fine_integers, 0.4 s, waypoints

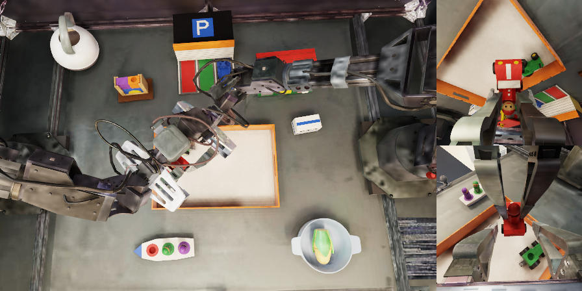R 1 71 115, -61 63 -49, 69 72 6, 55. L -14 83 130, 35 -35 -87, 71 70 1, 17. Camera -108 -17 725, 22 1 -98, -4 -100 -2
125,7074,11478,-7611,-19825,-5225,5531,-1433,8290,13038,10286,24423,-2584,1689

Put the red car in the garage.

19,7128,10606,-7700,-19803,-5079,3224,-1414,8291,13050,10273,24432,-2573,304
